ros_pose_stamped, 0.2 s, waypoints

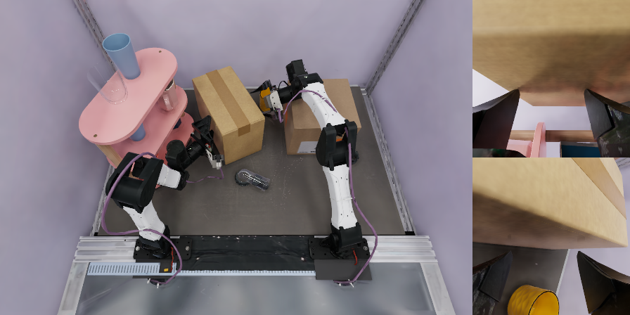R 519 -37 166, -5 93 -37, 63 32 71, 85. L 414 140 158, 71 -70 0, 0 0 -100, 85. Camera -163 15 951, 49 3 -87, 0 -100 -3
right_pose: {position: {x: 0.5188, y: -0.0375, z: 0.1665}, orientation: {x: -0.261, y: -0.786, z: -0.521, w: 0.208}}
right_gripper: {position: 0.0848}
left_pose: {position: {x: 0.4135, y: 0.1401, z: 0.1582}, orientation: {x: -0.271, y: 0.653, z: -0.652, w: 0.274}}
left_gripper: {position: 0.0848}

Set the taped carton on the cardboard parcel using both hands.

right_pose: {position: {x: 0.5206, y: -0.0385, z: 0.1688}, orientation: {x: -0.264, y: -0.791, z: -0.516, w: 0.196}}
left_pose: {position: {x: 0.4164, y: 0.1450, z: 0.1481}, orientation: {x: -0.289, y: 0.652, z: -0.648, w: 0.267}}
